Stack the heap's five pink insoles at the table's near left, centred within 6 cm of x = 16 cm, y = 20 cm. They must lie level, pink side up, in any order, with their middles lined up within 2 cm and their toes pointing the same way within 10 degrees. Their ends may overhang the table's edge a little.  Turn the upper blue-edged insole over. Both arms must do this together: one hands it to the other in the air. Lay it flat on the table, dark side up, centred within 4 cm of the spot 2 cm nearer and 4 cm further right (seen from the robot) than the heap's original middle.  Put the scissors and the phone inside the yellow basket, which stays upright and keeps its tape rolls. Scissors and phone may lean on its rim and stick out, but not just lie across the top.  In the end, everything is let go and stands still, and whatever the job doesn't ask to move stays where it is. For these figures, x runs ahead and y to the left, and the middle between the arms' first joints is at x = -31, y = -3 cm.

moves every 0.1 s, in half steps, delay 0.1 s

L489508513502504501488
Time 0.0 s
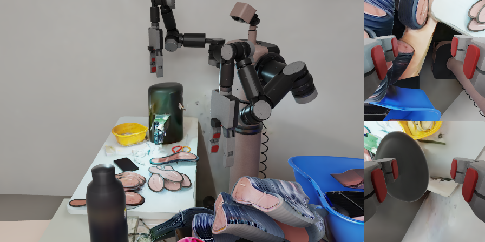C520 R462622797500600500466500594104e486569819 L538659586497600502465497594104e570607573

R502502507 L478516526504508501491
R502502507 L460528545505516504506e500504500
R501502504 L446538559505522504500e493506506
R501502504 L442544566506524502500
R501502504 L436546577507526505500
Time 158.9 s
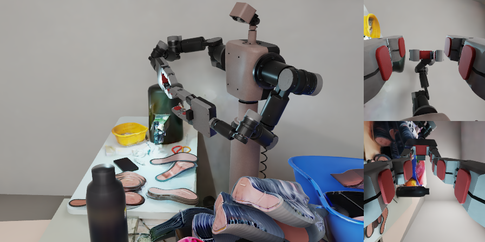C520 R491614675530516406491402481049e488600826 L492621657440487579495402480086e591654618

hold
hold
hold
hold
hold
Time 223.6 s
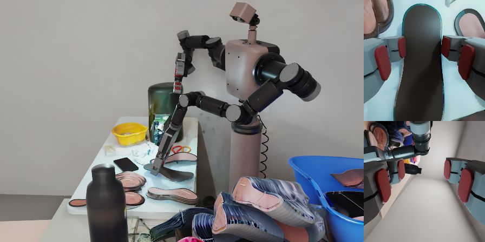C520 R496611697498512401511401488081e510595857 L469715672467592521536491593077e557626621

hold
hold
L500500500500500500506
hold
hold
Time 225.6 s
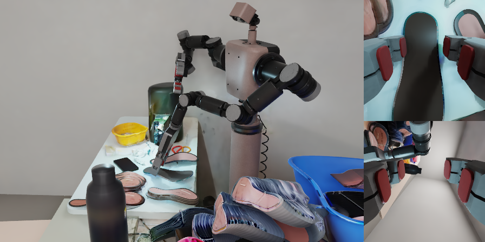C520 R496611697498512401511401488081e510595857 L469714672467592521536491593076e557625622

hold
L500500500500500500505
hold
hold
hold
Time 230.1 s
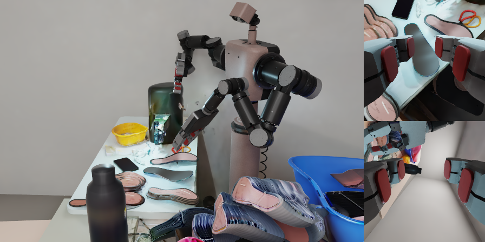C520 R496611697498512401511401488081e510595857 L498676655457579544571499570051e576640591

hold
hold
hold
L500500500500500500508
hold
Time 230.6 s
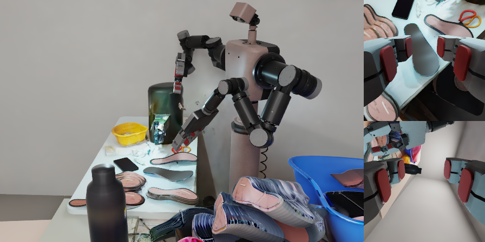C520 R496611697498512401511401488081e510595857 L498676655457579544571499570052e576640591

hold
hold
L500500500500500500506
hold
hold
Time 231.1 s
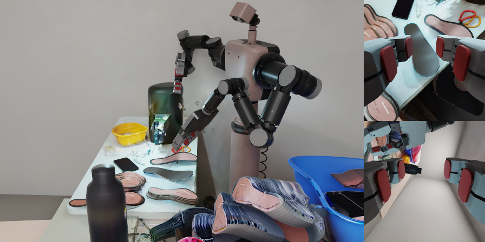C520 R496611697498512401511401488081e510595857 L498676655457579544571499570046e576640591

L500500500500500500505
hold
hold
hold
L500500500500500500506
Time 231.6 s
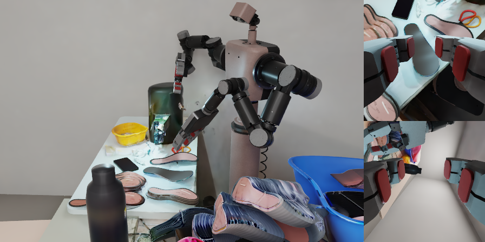C520 R496611697498512401511401488081e510595857 L498676655457579544571499570050e576640591

L500500500500500500505
hold
hold
L500500500500500500507
hold
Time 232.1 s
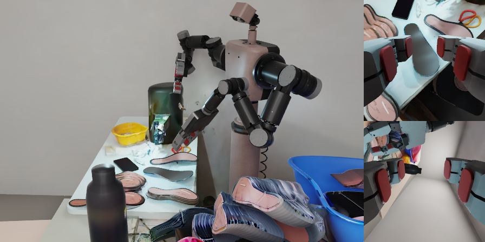C520 R496611697498512401511401488081e510595857 L498676655457579544571499570053e576640591

hold
hold
L500500500500500500506
hold
hold
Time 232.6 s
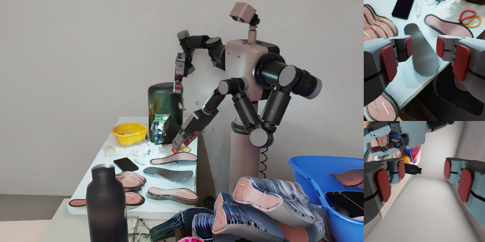C520 R496611697498512401511401488081e510595857 L498676655457579544571499570047e576640591

hold
L500500500500500500506
hold
hold
hold
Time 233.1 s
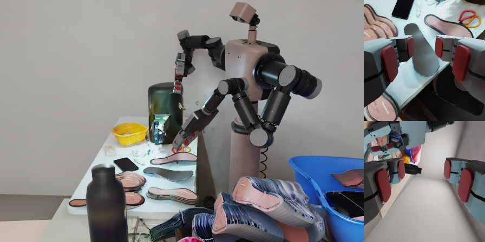C520 R496611697498512401511401488081e510595857 L498676655457579544571499570048e576640591

L500500500499500502505
hold
hold
L500500500500500500506
L500500500500500500505
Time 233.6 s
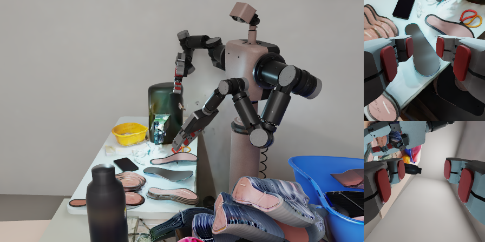C520 R496611697498512401511401488081e510595857 L498676655457579544571500570053e577640591

hold
hold
L500500500500500500507
R496500499e498500499
R488504493501502498500e492502493
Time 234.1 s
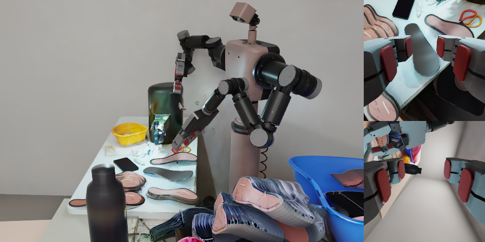C520 R496611697498512401511401488081e509595856 L498676655457579544571500570048e577640591

R478508485502504494500e484502486
R470512478503504492500e476502478 L500500500500500500505
R465520472505504491500e468502471
R461530467510506491500e462500463
R463542461512506491500e459498455 L500500500500500500505
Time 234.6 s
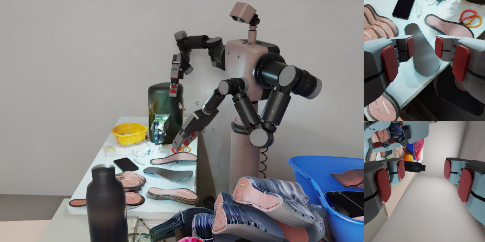C520 R487616691495517402503402483081e503594850 L498676655457579544571500570049e577640591

R469554457517504489500e457496448 L500500500500500500506
R479568454521502489500e454488439
R490580456526502488500e457480431
R499592461531500490500e459472425 L500500500500500500505
R514598469534496493500e464464419
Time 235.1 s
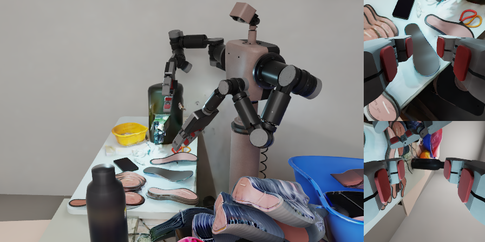C520 R481637680494539408492408461081e492590833 L498676655457579544571500570053e577640591

R525604484539494493500e471456417
R532610501546492497500e479450411
R539608516548492498500e488446410 L500500500500500500507
R540602536549490501500e499440410
R541592556549490505500e508440414
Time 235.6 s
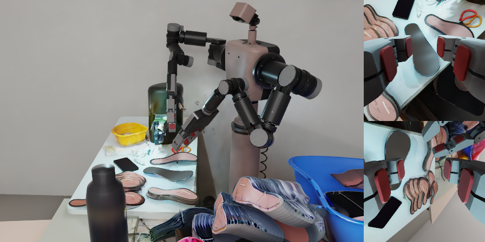C520 R489667683501574433493433426081e487577810 L498676655457579544571500570048e577640591

R539580569549490505500e518440415
R536566583547490505500e526442422 L500500500500500500506
R533552591547490506500e532446424
R529540596547490506500e537452428
R523524594542490507500e540458436
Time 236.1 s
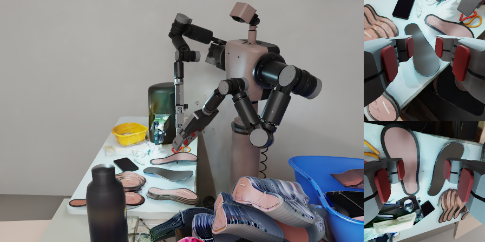C520 R499684707501596474503474404081e494562790 L498676655457579544571500570046e577640591

R521512589538492507500e541460447 L500500500500500500506
R518504579532494505500e540468455
R514498567526496503500e535474464
R509496557522498504500e530480470
R509496539516498504500e522488480 L500500500500500500506
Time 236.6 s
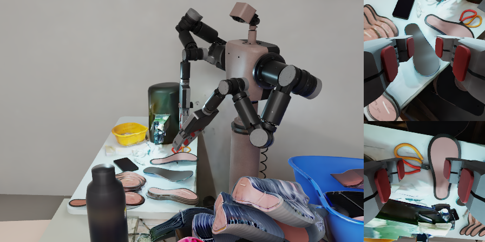C520 R503686728497600503508503400081e503555778 L498676655457579544571500570053e577640591

R505498521508498501500e512494490
R502498507e505496498
hold
L500500500500500500505
hold
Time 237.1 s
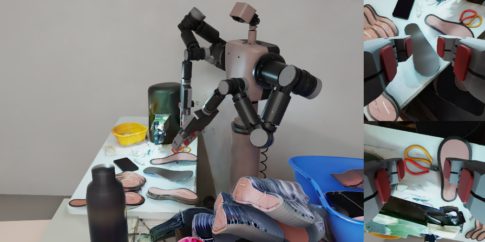C520 R503686731497600506509507401081e505553776 L498676655457579544571500570050e577640591

hold
L500500500500500500506
L500500500500500500505
hold
hold
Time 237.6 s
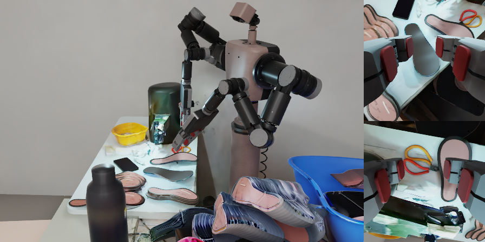C520 R504686731497600506509507401081e505553776 L498676655457579544571500570046e577640591

L500500500500500500507
hold
hold
hold
L500500500500500500506
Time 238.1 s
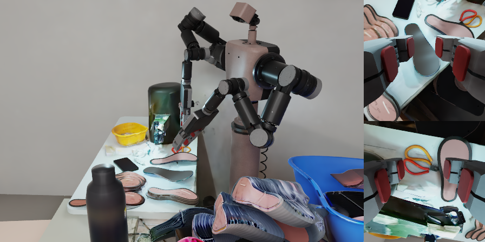C520 R504686731497600506509507401081e505553776 L498676655457579544571500570053e577640591

hold
hold
hold
L500500500500500500507
hold
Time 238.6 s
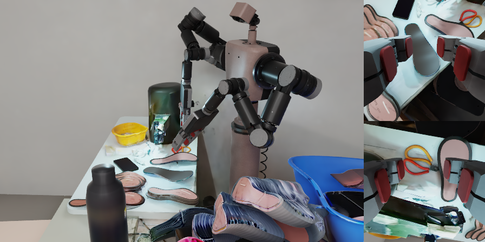C520 R504686731497600506509507401081e505553776 L498676655457579544571500570053e577640591

hold
hold
L500500500500500500505
hold
hold
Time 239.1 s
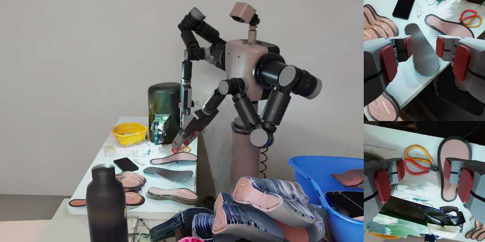C520 R504686731497600506509507401081e505553776 L498676655457579544571500570045e577640591

L500500500500500500506
hold
hold
hold
L500500500500500500507
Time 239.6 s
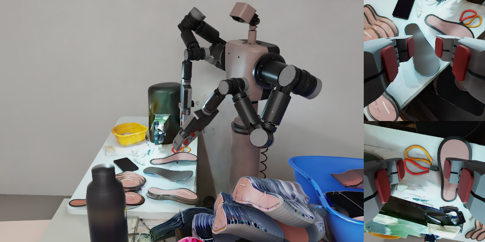C520 R504686731497600506509507401081e505553776 L498676655457579544571500570053e577640591

hold
hold
hold
L500500500500500500506
hold
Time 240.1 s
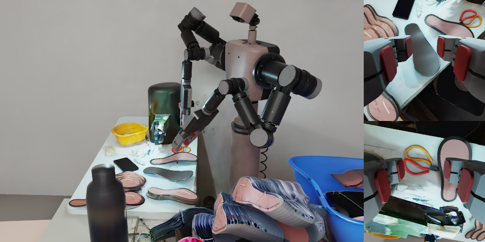C520 R504686731497600506509507401081e505553776 L498676655457579544571500570052e577640591

hold
hold
L500500500500500500505
hold
hold
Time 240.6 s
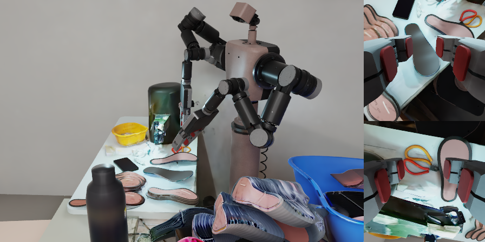C520 R504686731497600506509507401081e505553776 L498676655457579544571500570046e577640591

L500500500500500500506
hold
hold
hold
L500498500500500500507
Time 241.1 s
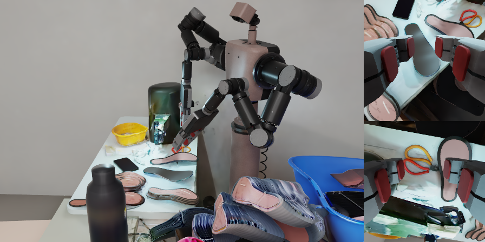C520 R504686731497600506509507401081e505553776 L498676655457579544571500570053e577640591

hold
hold
hold
L500500500500500500506
hold
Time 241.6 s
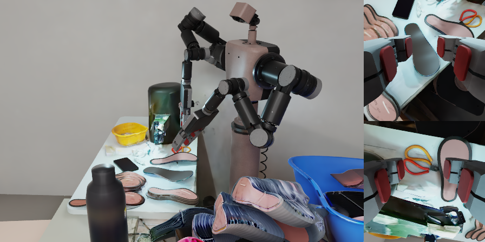C520 R504686731497600506509507401081e505553776 L498676655457579544571500570052e577640591

hold
hold
L500500500500500500505
hold
hold
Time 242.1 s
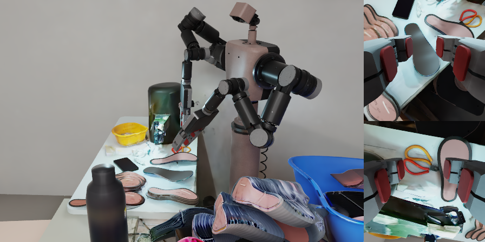C520 R504686731497600506509507401081e505553776 L498676655457579544571500570046e577640591

L500500500500500500505
L500500500500500500505
hold
hold
L500500500500500500505
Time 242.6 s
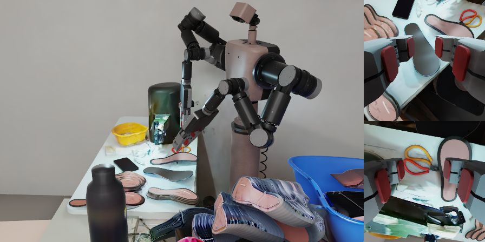C520 R504686731497600506509507401081e505553776 L498676655457579544571500570049e577640591

L500500500500500500505
hold
hold
L500500500500500500506
hold
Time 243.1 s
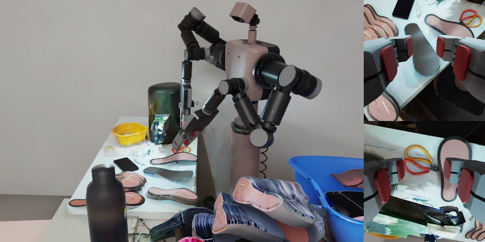C520 R504686731497600506509507401081e505553776 L498676655457579544571500570053e577640591

hold
hold
L500500500500500500508
hold
hold
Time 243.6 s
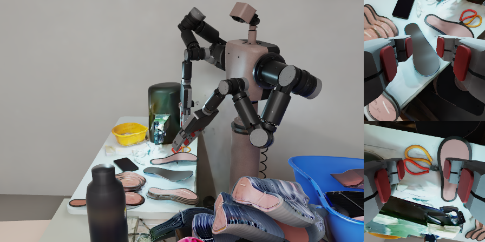C520 R504686731497600506509507401081e505553776 L498676655457579544571500570050e577640591

hold
L500500500500500500506
hold
hold
hold
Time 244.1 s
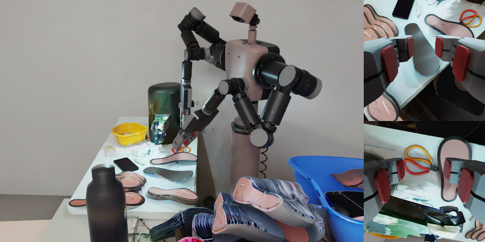C520 R504686731497600506509507401081e505553776 L498676655457579544571500570049e577640591

L500500500500500500505
hold
hold
L500500500500500500505
L500500500500500500505
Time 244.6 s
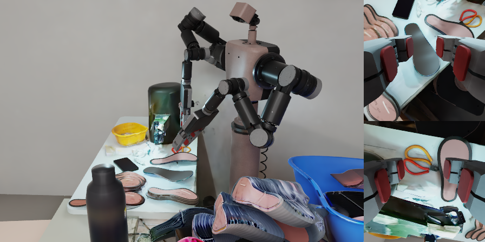C520 R504686731497600506509507401081e505553776 L498676655457579544571500570053e577640591

hold
hold
L499500502500500500507
hold
hold
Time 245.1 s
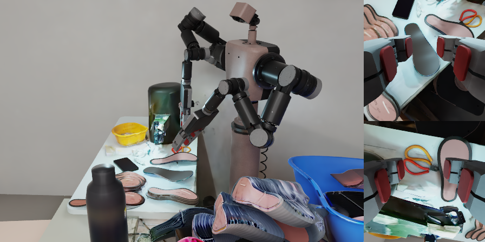C520 R504686731497600506509507401081e505553776 L498676655457579544571500570048e577640591

hold
L500500500500500500506
hold
hold
hold
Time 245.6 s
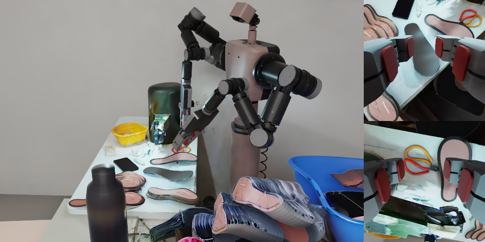C520 R504686731497600506509507401081e505553776 L498676655457579544571500570048e577640591

L500500500500500500505
hold
hold
L500500500500500500505
L500500500500500500505
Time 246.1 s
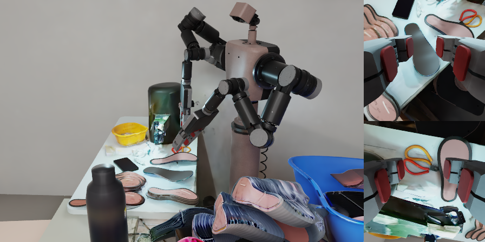C520 R504686731497600506509507401081e505553776 L498676655457579544571500570053e577640591

hold
hold
L500500500500500500508
hold
hold
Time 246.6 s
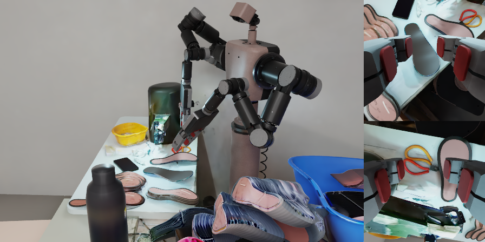C520 R504686731497600506509507401081e505553776 L498676655457579544571500570048e577640591

hold
L500500500500500500507
hold
hold
hold
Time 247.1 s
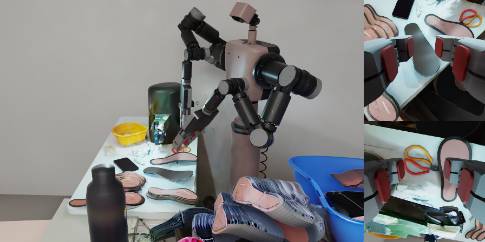C520 R504686731497600506509507401081e505553776 L498676655457579544571500570048e577640591

L500500500500500500505
hold
hold
L500500500500500500505
L500500500500500500505
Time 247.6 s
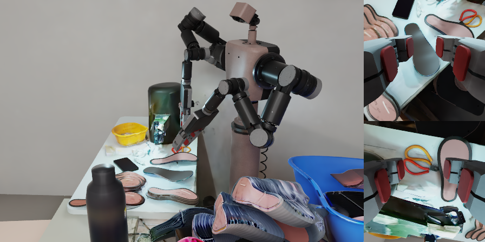C520 R504686731497600506509507401081e505553776 L498676655457579544571500570053e577640591

hold
hold
L500500500500500500506
hold
hold
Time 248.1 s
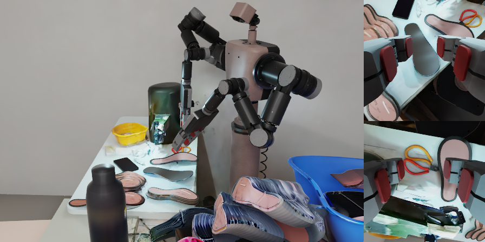C520 R504686731497600506509507401081e505553776 L498676655457579544571500570049e577640591

hold
L500500500500500500507
hold
hold
hold
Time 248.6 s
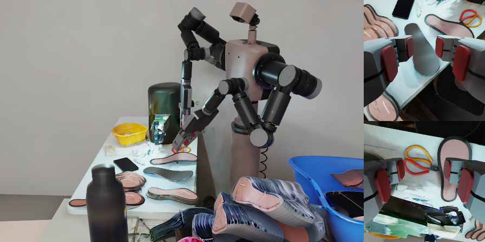C520 R504686731497600506509507401081e505553776 L498676655457579544571500570046e577640591

L500500500500500500507
hold
hold
hold
L500500500500500500507
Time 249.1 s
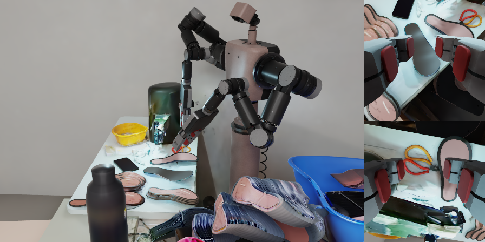C520 R504686731497600506509507401081e505553776 L498676655457579544571500570053e577640591

hold
hold
L500500500500500500505
L500500500500500500505
hold
